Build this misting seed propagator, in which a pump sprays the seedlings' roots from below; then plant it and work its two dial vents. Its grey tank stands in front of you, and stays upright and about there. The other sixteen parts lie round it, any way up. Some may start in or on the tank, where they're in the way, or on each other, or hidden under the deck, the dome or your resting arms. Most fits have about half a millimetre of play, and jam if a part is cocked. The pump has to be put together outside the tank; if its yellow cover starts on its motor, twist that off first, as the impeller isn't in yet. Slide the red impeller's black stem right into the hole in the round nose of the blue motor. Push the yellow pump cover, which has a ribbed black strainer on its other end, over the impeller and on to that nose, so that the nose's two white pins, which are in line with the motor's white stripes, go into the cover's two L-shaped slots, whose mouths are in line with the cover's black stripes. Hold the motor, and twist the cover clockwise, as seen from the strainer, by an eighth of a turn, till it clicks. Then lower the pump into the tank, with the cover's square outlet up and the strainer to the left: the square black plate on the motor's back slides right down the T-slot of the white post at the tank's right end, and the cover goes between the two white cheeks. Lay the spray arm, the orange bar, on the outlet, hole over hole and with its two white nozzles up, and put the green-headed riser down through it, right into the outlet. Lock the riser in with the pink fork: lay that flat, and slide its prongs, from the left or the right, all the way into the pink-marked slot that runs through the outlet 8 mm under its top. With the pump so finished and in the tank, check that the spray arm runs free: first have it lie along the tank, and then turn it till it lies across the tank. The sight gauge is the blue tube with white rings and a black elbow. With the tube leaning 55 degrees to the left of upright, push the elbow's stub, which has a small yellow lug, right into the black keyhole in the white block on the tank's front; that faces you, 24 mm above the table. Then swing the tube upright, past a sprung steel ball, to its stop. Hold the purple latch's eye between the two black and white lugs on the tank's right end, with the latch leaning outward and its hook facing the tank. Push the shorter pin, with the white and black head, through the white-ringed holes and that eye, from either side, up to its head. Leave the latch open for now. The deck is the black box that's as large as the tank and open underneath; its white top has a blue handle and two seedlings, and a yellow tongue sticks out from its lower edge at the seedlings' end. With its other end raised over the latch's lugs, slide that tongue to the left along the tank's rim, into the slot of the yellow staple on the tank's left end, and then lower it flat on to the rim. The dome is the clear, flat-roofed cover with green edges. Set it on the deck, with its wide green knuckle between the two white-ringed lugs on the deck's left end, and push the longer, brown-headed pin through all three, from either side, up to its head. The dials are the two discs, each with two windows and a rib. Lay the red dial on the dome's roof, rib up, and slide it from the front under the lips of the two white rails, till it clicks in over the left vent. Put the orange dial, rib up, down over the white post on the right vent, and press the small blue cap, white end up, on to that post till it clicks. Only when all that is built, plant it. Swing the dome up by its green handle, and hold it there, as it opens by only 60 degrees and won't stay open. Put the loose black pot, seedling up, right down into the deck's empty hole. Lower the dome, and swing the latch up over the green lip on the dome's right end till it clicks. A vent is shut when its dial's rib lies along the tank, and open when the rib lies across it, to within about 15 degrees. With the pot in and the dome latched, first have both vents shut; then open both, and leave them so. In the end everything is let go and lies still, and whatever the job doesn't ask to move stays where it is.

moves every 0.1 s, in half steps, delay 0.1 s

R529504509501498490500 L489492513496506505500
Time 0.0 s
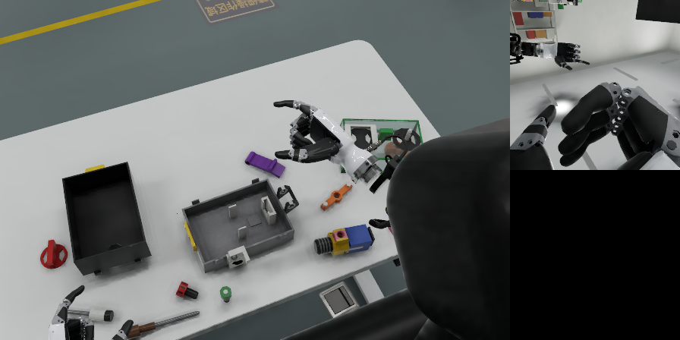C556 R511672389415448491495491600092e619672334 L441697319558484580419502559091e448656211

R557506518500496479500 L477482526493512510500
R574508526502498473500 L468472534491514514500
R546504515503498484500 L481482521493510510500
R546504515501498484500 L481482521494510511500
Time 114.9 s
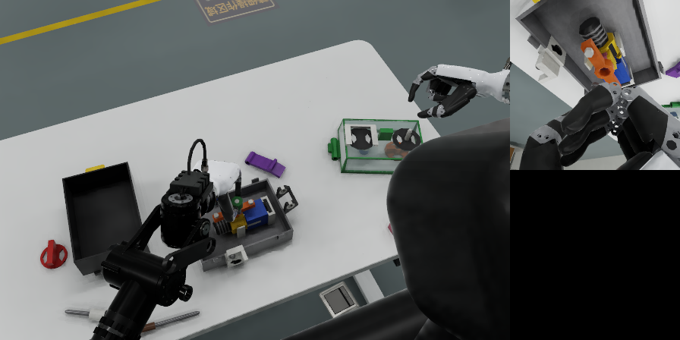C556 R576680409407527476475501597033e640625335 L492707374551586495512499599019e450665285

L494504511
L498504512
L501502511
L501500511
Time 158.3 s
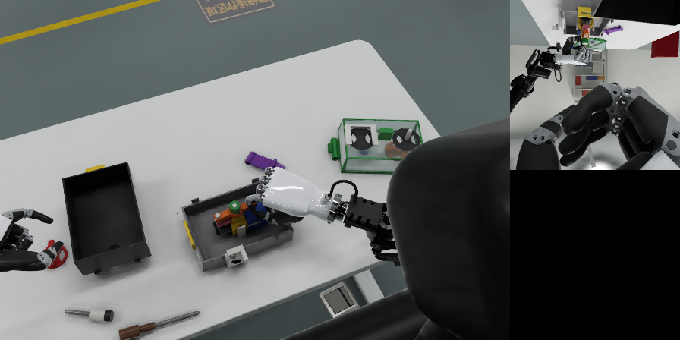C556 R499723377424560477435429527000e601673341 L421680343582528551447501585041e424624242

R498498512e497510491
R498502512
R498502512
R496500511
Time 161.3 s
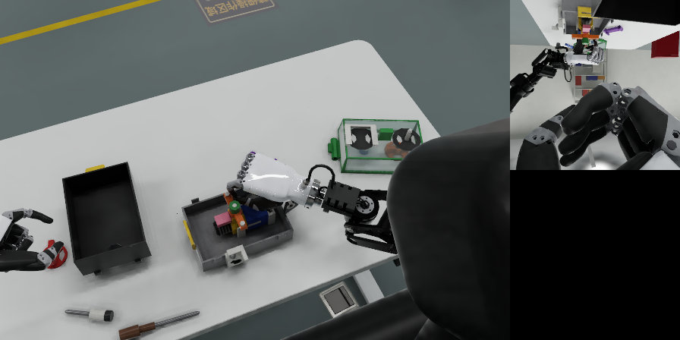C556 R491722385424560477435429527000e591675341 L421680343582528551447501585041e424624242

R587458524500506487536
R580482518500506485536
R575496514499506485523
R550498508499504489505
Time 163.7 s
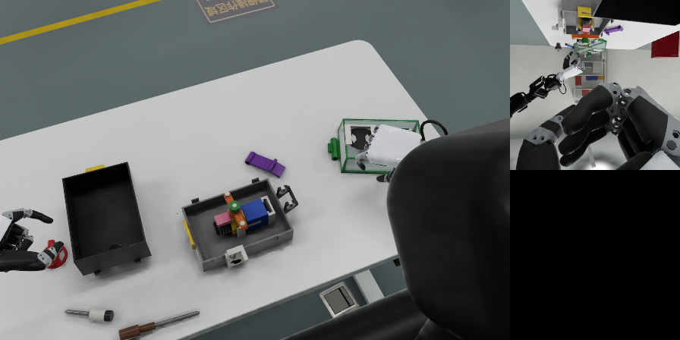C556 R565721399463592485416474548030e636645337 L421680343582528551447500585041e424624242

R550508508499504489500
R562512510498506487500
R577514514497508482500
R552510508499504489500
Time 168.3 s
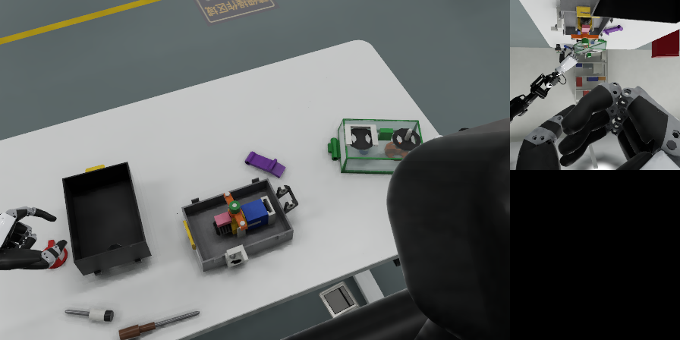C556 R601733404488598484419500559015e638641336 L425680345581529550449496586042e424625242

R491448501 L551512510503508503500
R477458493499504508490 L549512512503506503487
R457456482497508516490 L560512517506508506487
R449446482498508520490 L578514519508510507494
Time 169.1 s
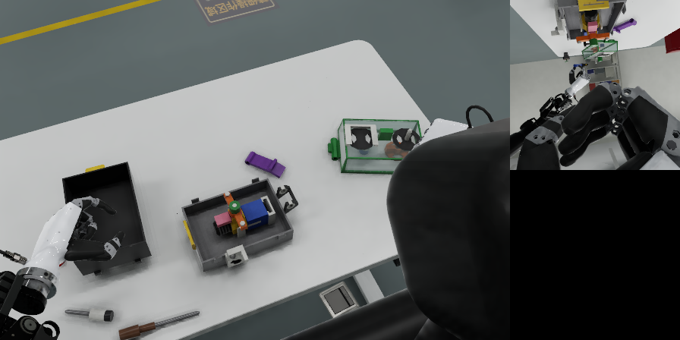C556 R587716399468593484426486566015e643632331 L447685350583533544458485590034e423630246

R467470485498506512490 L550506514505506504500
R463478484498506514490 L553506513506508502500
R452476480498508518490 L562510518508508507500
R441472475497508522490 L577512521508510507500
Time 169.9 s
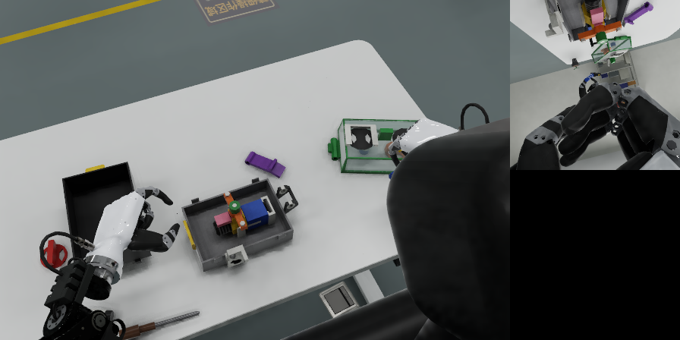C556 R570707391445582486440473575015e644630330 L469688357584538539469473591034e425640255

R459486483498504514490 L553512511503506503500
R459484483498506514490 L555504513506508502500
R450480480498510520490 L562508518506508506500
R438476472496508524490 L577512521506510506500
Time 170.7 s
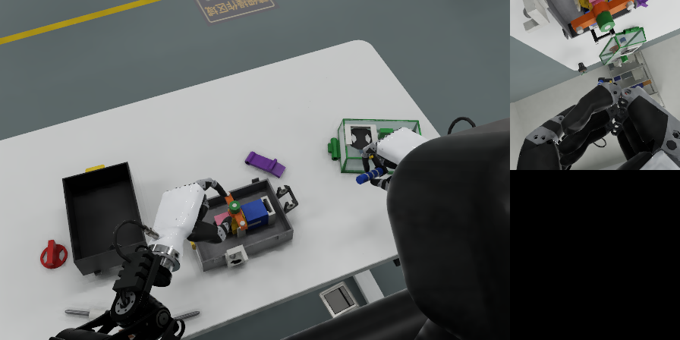C556 R552700383425566491457462582015e642637332 L491693363584542534481464591033e431653266

R459484483498504514490 L552506515505506504500
R458486480497504516490e492538499 L552504515505506504500
R450484480498510520490e487552500 L562510518506508506500e534538526
R438484470496510524490 L577508521508510507500e543546529
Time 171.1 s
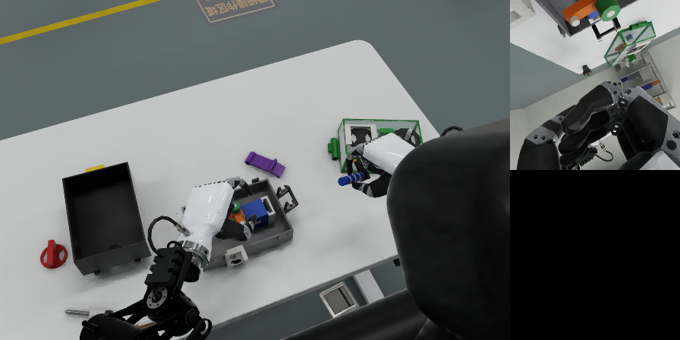C556 R543697380417556494467459585015e640644333 L502694366583545532488458590033e436658272

R458488480497506516490 L554512509503506503500
R454496479496506518490 L525506502
R447502476497510522490 L504502501
R442506471495508523490e465588478
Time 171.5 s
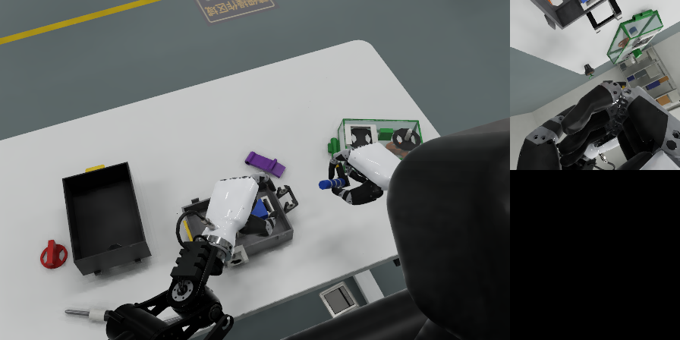C556 R533696375410544499478457587015e635654333 L509696367583546531491457590033e440662275

R466506483496504513490e480566470
R474506490496506511490 Le504510493
R472504489498506512490 Le505512491
R471506486498504512490 L503506497
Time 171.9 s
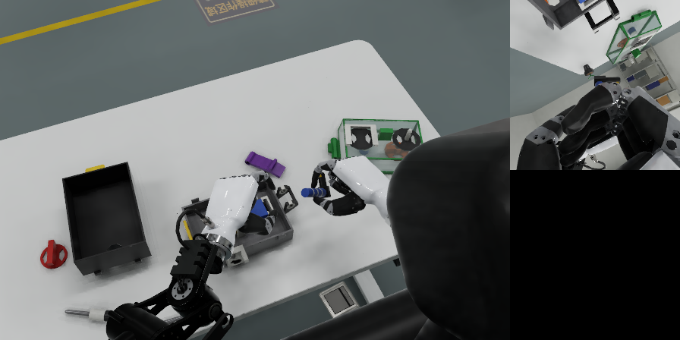C556 R525697372406535501485457589015e630667328 L509696368583546531491457590033e440663274

R478506491498504508490e481548462
R483504494498504508490e481544460
R487502496498504508490
R489504496499504504490
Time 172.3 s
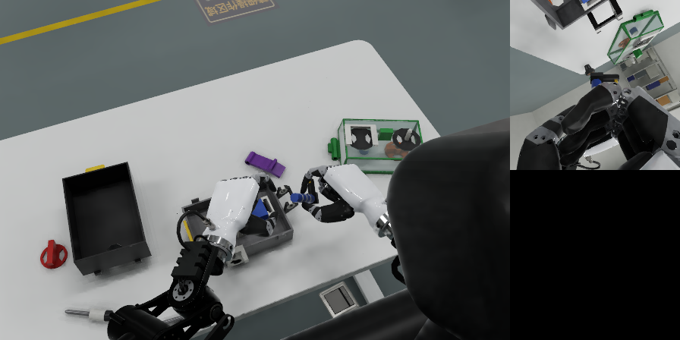C556 R522698370405531503489457590015e627675322 L509696368583546531490457590033e441663274

R489500496501504504490e485528468
R489502496e486532460
R490504497498502506490
R492502498
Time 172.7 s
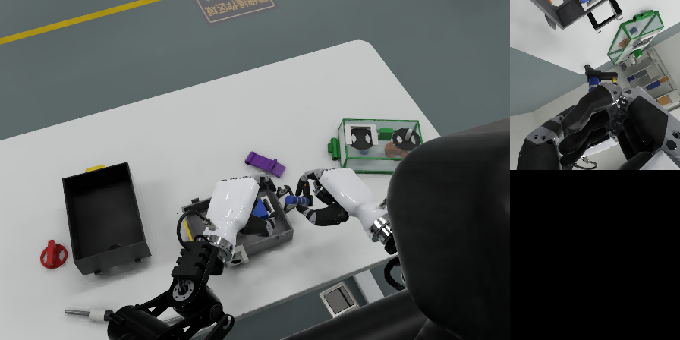C556 R520698369404528504491457590015e624679318 L509696368583546531491457590033e441664274

Re492514479
Re494512479
hold
hold
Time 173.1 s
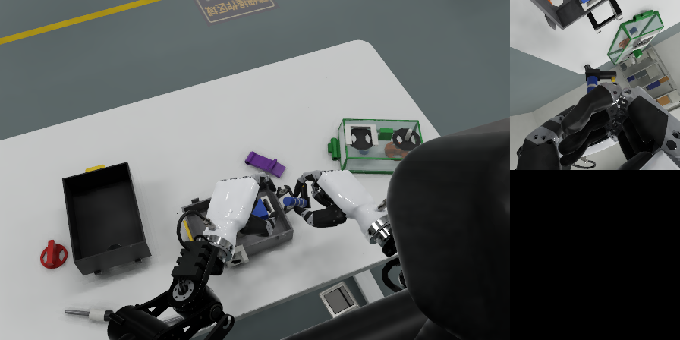C556 R519698369404527505492457590015e623681314 L509696368583546531491457590033e441664274

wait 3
L511498497
L520496498501498498500
L527494496
L522496497
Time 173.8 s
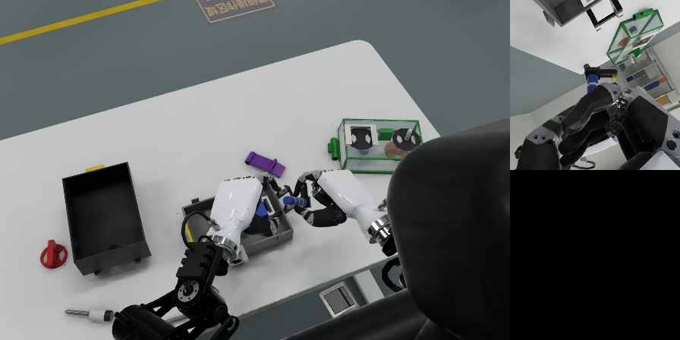C556 R519698369404527505492457590015e623681314 L511695367583545532489457589033e442665274

L518496497
L513498498
L513496498e510514495
L513496498503500499500e513516494
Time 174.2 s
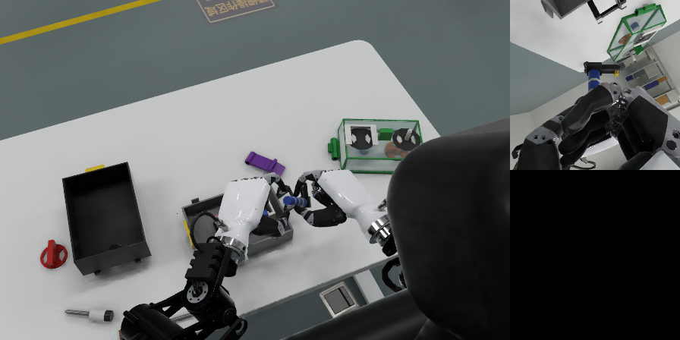C556 R519698369404527505492457590015e623681314 L514695367583545532489456589033e443666275

L514500496
L509502499499498497468
L506500502498498499468
L504500499500500500489
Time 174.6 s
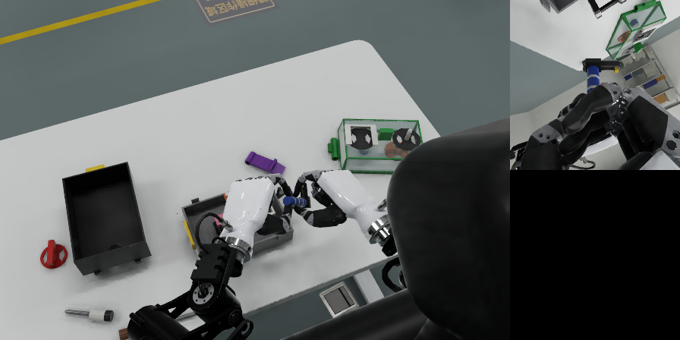C556 R519698369404527505492457590015e623681314 L516695367583544533488456589015e445668274

L503498499500502500489
L503498499500502500489
hold
hold
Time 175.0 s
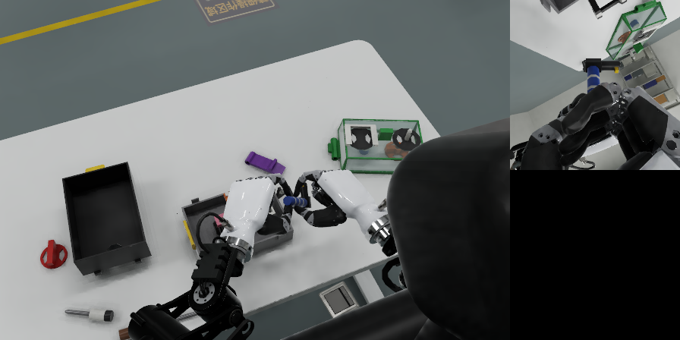C556 R519698369404527505492457590015e623681314 L516695367583544533489456589015e445668275

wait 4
R502500501500500500529
R504500501500500500529
R504500501500500500519e500506481
R503500499500500500505e498508480 L495502503
R514482490 L495502503
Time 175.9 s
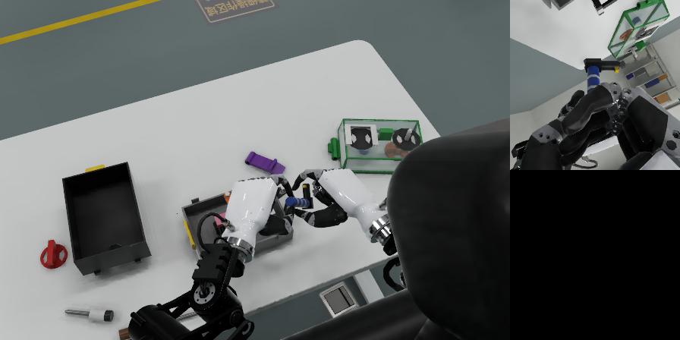C556 R519698369404527505492457590034e624681313 L517694367584544532490456589015e445667275

R524462483 L497502503
R531452481
R532454479e521496454
R521474488e508504456
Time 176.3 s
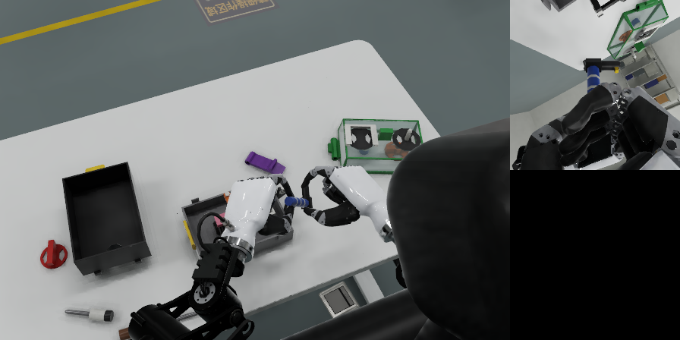C556 R524689365404527504491456590034e627680310 L516695367584544532489456589015e445668275

R509494497
hold
hold
hold
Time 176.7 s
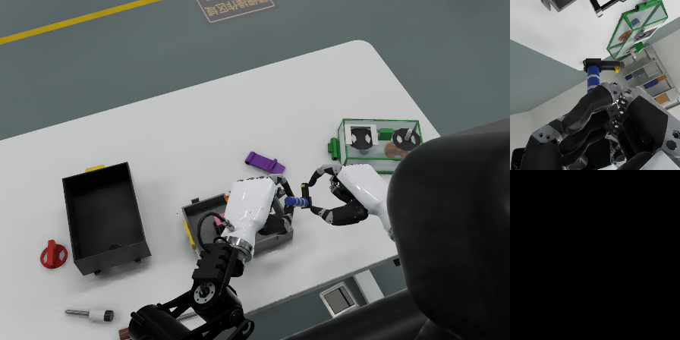C556 R526688365404527505492457590034e630679305 L516695367584544532489456589015e444668273

R512520481500492500500 L496512473497498495490
R526542464500486500500 L492526447492496491490
R538560460501486498500 L487540431487496489490
R525540474499492497500e526478473 L489524456492498493490
R520550492499488496463e516484490 L483528461492498491490e498512449
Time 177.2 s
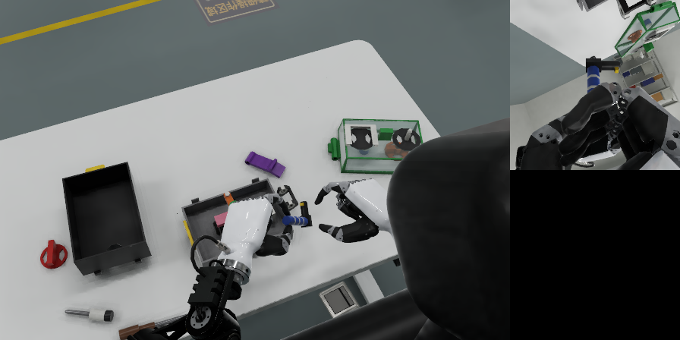C556 R530695358404526496484456588034e635674302 L515699357586541532484462591015e443669266

R518562502502480501463 L477534453490496486490e499514437
R527580507503478499489 L472552436484494484490
R518548508503488497500 L481530460490496491490
R512546516501488496500 L474530469491496489490
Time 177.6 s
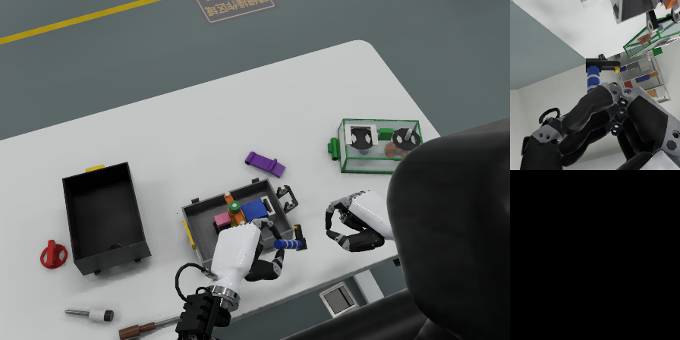C556 R533707358405526484473455585000e637672304 L511706349588535532478469593015e442671256

R508556521502482501500 L465534464488496484490
R513574531503480499500 L451550455485492482490e502502435
R508546521503488499500 L467532471490494491490e510506451
R499536535503490499500 L471538467489494488490
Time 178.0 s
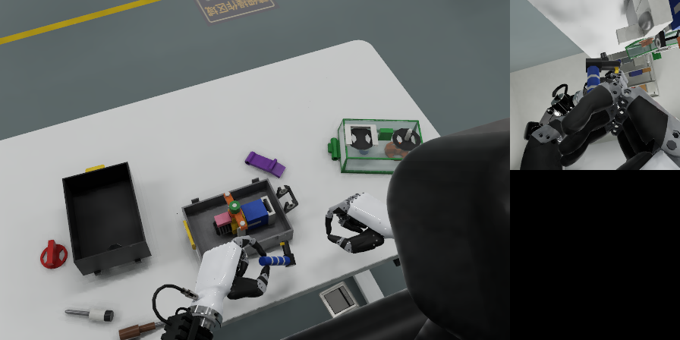C556 R535717362407526472463454581000e633675310 L504712343590528533472478594015e442670248

R491540548502486501500 L459534470489494482490
R491550560501486498500 L447546464487492481490
R494530538501494498500 L468530475492496491490
R477518518500498500500 L466526489492496491490
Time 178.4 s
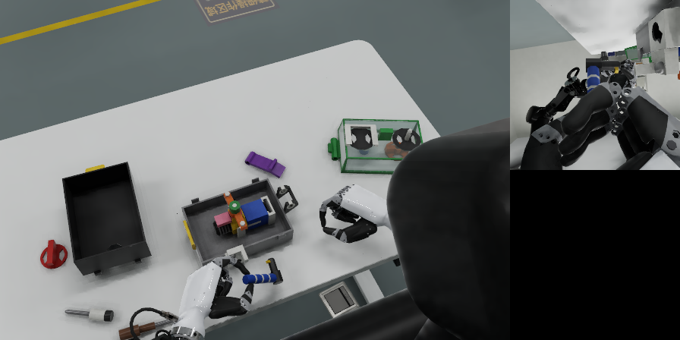C556 R533725371410526465456454577000e626678316 L496718338591519536466487593015e443670242

R462516507500496500500 L458520499494494487490e506504487
R460516506 L454524500493492489490e506504487
R469512505502496501500 L470522497493496489490
R475512505 L475516498496498492490
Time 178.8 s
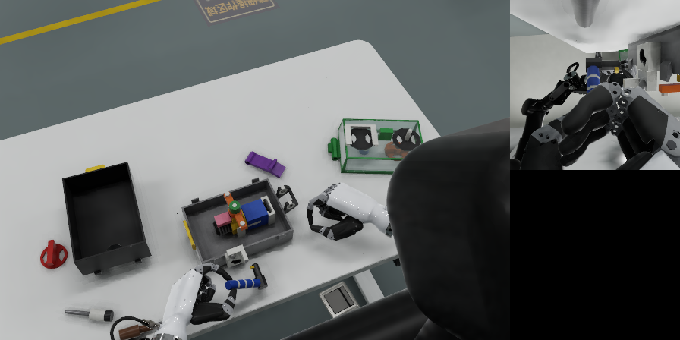C556 R527727371411526463455453576000e621681319 L489721338591514539462494592015e443670240

R484508505 L483508501497498495490
R493504502 L488504505
Re503494511 L488504505499498496490
Re505492512 L487502506
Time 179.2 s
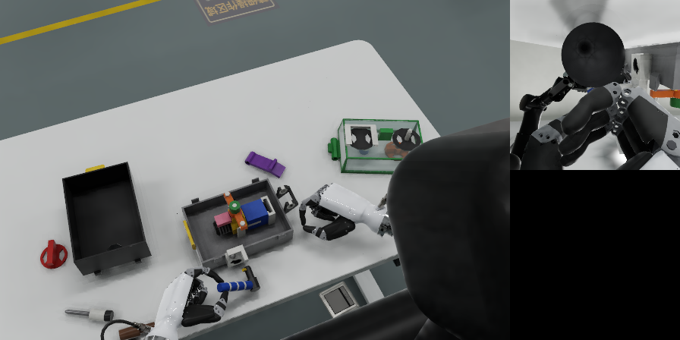C556 R524728372411525462455453576000e618682320 L485723338591511540460497592015e443670240

R503502503 L492502506
R503502503 L492502506499500497490
L490502505
L490502505499498497490
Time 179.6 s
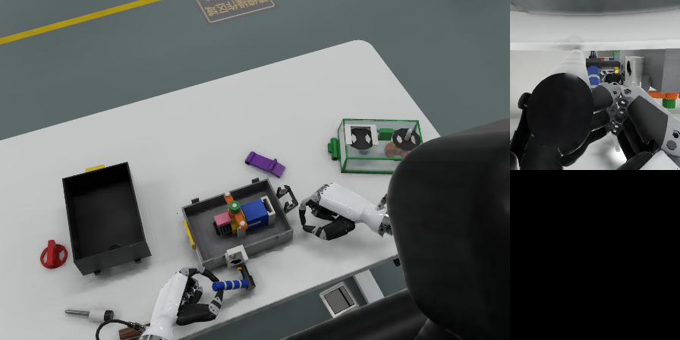C556 R524728372411526462454453575000e618681321 L483724339591510541459498591015e443671241

L494500504
hold
hold
hold
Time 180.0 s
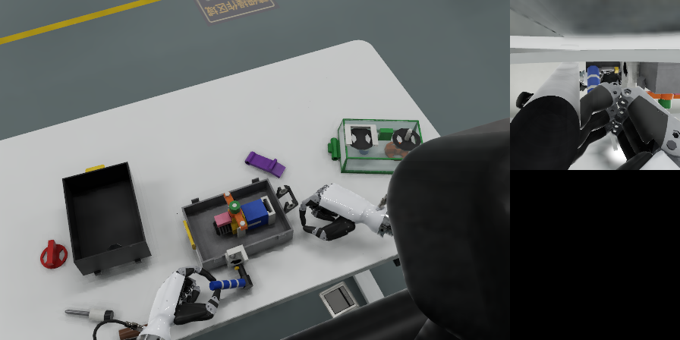C556 R524728372411526462454453575000e618681322 L482724339591510541459499591015e443671241

hold
R494506500
R487510500
R484510497
R484510497
R486510498
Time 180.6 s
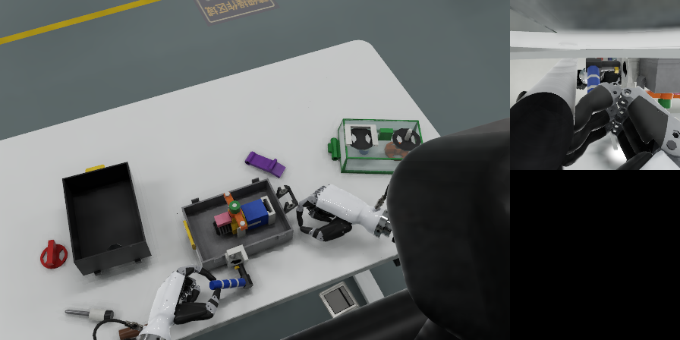C556 R522731372411526463454453576000e616682322 L482724339591510541459499591015e443671241

R486508498
R486508498
R490504497
R495500496
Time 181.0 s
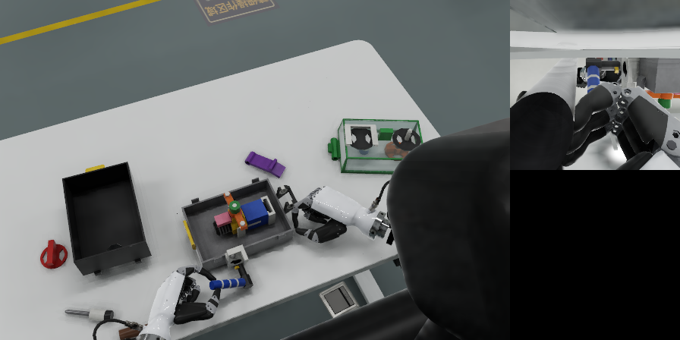C556 R520732373411526463454453576000e613683322 L482724339591510541459499591015e443671241

R497500497
R497500497
R497500497
R497498497
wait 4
L497498503501500498490
L494496504
L494496504503498499490
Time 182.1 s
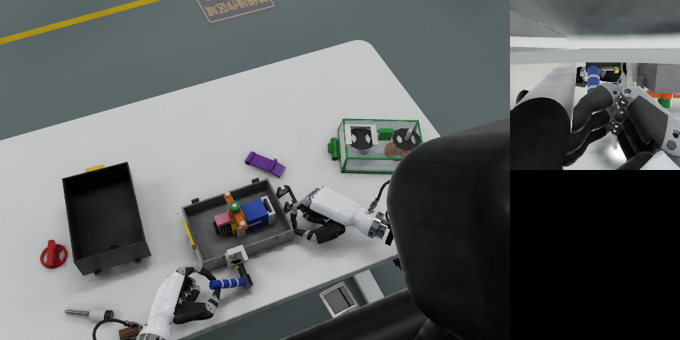C556 R520732372411526462454453575000e613683322 L482724340591509541459500591015e443671241

L497498503
hold
hold
hold
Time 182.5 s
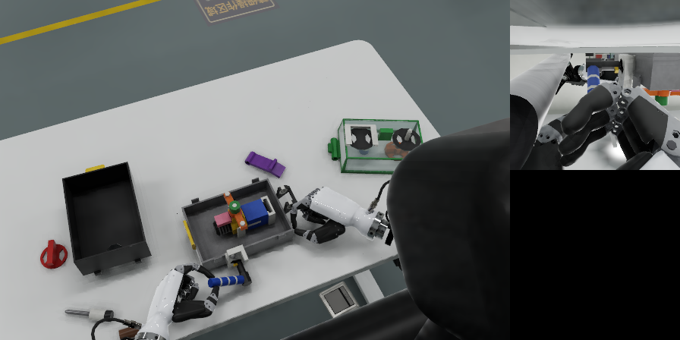C556 R520732372411526462454453575000e613683322 L481724340590508542458499591015e444671242

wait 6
L497500501
L496500505
L497500510
L496498511
L496498511
L496498511
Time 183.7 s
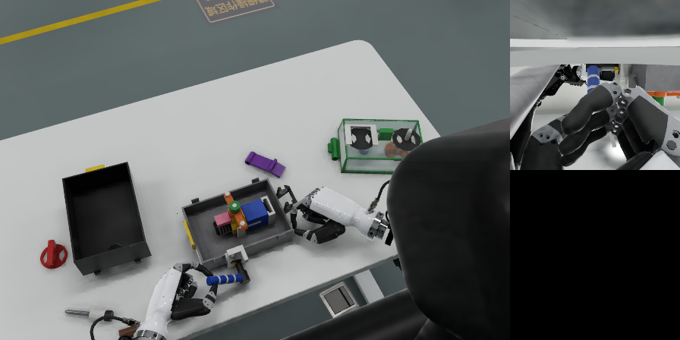C556 R520732372411526462454453575000e613683322 L481724342590508542458499591015e444671243

L496498511
L496498511
L497498510
L496500511
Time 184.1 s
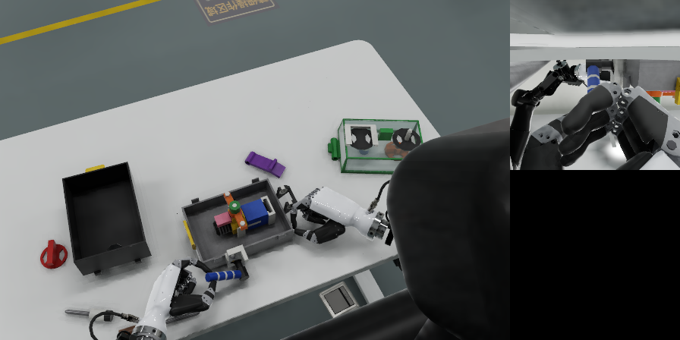C556 R520732372411526462454453575000e613683322 L480724343590508542458499591015e444672244

L496500513
L496498511
L497498510
L496498511
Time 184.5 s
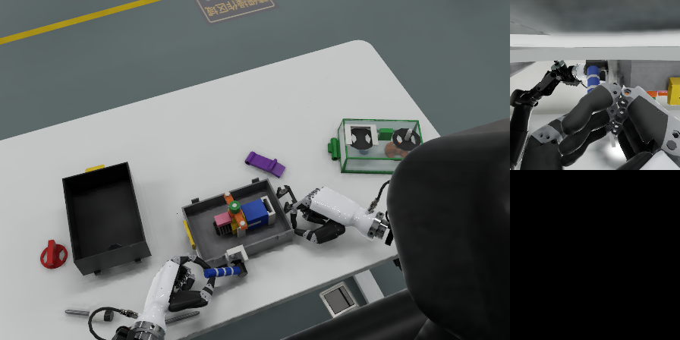C556 R520732372411526462454453575000e613683322 L479724345590508542458499591015e444672246

L497498510
L497498510
L496500511
L496500511
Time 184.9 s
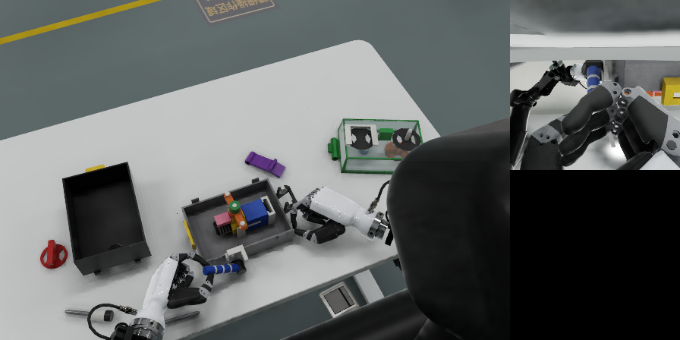C556 R520732372411526462454453575000e613683322 L479724347590508542458499591015e444672247

L498498508
L500500500
hold
hold
